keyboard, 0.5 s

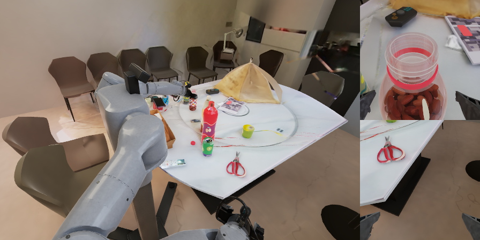R 224 626 318, 47 60 65, 80 3 -60, 82. L 111 665 1313, 56 57 60, 73 0 -69, 81. Camera 795, 0 57 82, 100 0 0

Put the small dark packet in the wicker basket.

L> a15 r19 s17
